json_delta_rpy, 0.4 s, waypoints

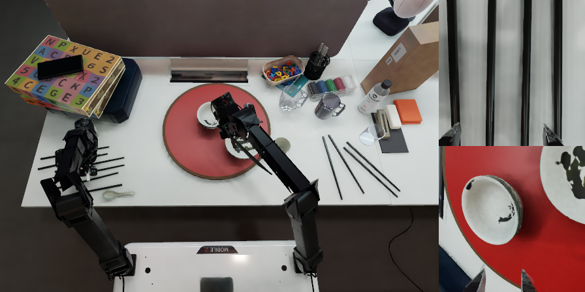R 449 -30 186, 47 16 -87, -82 -29 -50, 25. L 348 486 40, -9 41 -91, 98 22 0, 57. Camera 3 1 1024, 39 -2 -92, -2 -100 1

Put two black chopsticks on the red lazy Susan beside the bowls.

{"right": {"position": {"x": 0.0, "y": 0.0, "z": -0.1}, "grip": 0.30}, "left": {"position": {"x": 3.2, "y": 2.2, "z": -29.7}, "rotation": {"roll": 0.1, "pitch": -0.1, "yaw": 0.0}}}
